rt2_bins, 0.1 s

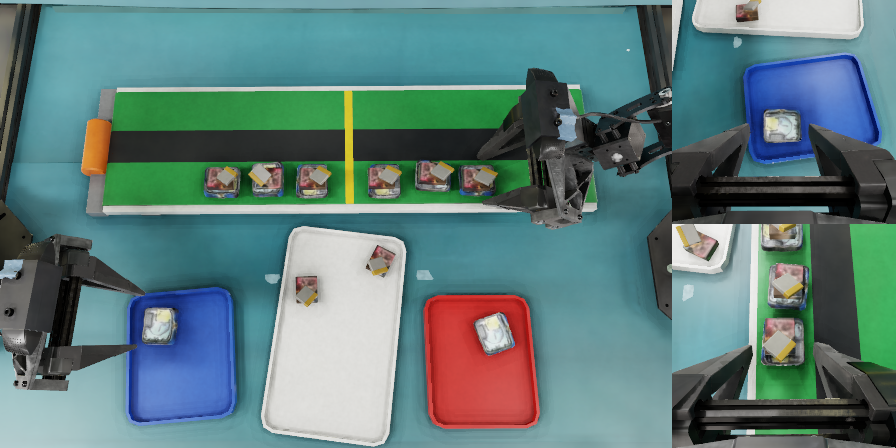R 114 -183 45, 0 66 -75, 100 1 0, 52. L -59 229 62, -3 -73 -68, -100 4 0, 53. Camera -133 0 685, 28 0 -96, 0 -100 0

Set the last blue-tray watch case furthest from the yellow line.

0 127 124 139 131 127 127 40 128 128 127 130 127 128 53
